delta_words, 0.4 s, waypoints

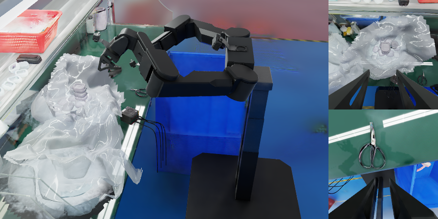R -80 1035 1797, 7 100 -4, 35 1 94, 32. L -261 747 1425, -64 77 9, 12 -1 99, 61. Camera 1107, 0 56 83, 100 0 0

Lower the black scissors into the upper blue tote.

R left 25 up 3 near 18 tipaway 1 ccw 1 close 1 L right 0 tipaway 0 open 1
